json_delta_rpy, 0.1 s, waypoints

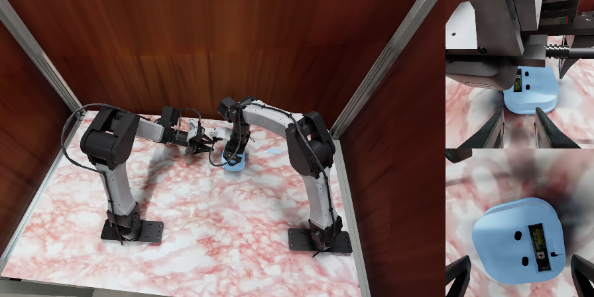R 298 -24 59, -7 10 -99, 96 -26 -10, 97. L 315 70 82, -1 -94 -33, -100 2 -5, 30. Camera -190 -4 849, 54 3 -84, 5 -100 0

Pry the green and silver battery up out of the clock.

{"right": {"position": {"x": 7.6, "y": -1.4, "z": 18.2}, "rotation": {"roll": 0.4, "pitch": -1.0, "yaw": -10.7}, "grip": 0.97}, "left": {"position": {"x": -1.4, "y": -12.2, "z": -10.8}, "rotation": {"roll": 0.6, "pitch": 3.7, "yaw": 1.6}, "grip": 0.31}}
